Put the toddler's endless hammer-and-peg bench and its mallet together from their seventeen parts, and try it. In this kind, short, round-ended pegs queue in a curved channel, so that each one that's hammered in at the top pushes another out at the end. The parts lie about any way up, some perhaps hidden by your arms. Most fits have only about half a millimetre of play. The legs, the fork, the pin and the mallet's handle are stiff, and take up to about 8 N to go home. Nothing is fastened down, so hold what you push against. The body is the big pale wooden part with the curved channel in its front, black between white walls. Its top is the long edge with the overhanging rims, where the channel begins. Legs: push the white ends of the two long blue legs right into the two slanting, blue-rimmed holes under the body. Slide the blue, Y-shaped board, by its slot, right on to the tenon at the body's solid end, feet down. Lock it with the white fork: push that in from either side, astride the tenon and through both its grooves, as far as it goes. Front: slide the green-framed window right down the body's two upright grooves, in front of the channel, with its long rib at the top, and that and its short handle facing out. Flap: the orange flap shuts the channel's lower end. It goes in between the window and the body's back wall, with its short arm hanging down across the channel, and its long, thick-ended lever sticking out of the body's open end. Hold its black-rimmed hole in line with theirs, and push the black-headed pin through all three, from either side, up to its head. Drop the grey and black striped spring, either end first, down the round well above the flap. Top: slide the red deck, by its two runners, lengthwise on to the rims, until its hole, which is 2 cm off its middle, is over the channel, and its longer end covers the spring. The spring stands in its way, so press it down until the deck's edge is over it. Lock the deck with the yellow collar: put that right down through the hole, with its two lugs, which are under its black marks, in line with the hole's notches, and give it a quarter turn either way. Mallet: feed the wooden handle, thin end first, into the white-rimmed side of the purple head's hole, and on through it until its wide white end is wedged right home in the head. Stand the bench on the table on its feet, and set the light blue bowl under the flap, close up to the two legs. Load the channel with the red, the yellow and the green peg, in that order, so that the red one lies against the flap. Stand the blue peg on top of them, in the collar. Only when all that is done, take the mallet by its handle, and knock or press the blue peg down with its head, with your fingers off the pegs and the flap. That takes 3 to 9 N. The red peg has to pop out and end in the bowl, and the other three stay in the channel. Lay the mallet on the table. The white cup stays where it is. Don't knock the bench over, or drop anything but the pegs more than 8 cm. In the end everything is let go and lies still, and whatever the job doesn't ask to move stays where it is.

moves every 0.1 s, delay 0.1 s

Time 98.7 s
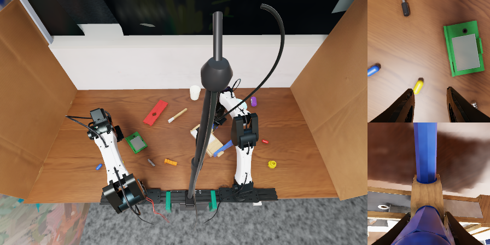C557 R543728378482595473575496434026 L417700351482591536588499547027

R498520502499504497490
R499512496496503498490
R499506497497503498490
R498503499498502499490
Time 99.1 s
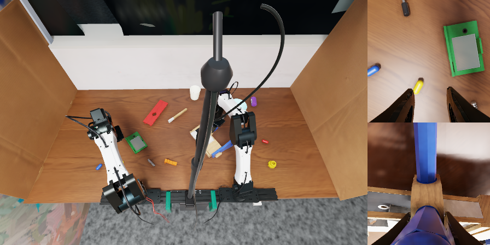C557 R543733379482595474574495432026 L417700351482591536588499547027

R498503499498502499490
R498503499498502499490
R499502499
hold
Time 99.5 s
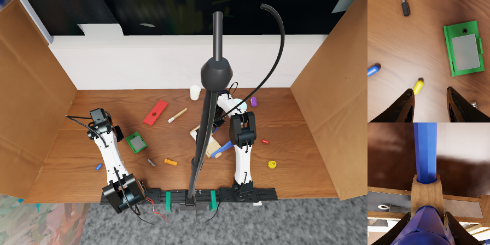C557 R543733379483595473573494432026 L417700351482591536588499547027

hold
hold
hold
hold
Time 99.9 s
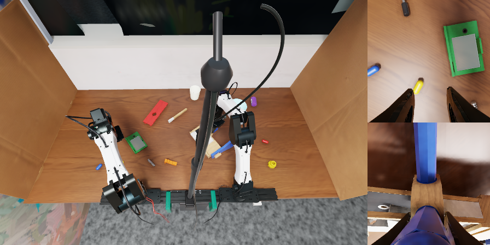C557 R543733378483595472572493431026 L417700351482591536588499547027

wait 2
R501504502
R502508502
R502511502500501500490
R502513501
R503511498
